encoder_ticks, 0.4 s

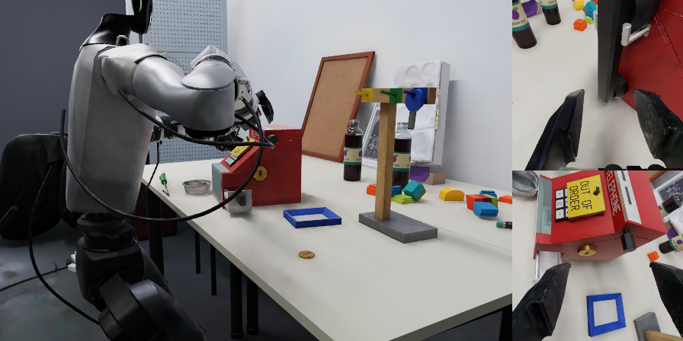R joints -32 -72 12 -58 48 52 14, 248 -51 183, 53 67 -53, 83 -26 50, 73. L joints -29 46 5 24 -21 14 -69, 352 205 102, 56 -76 -34, -80 -60 2, 43. Camera -95 -803 259, 42 89 -19, 91 -42 -1
1686,1225,2185,1386,2596,2639,2213,73,1712,2577,2102,2318,1806,2204,1266,43

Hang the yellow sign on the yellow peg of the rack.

1279,1474,2680,1419,2655,2798,1838,72,1705,2573,2093,2334,1809,2193,1258,43
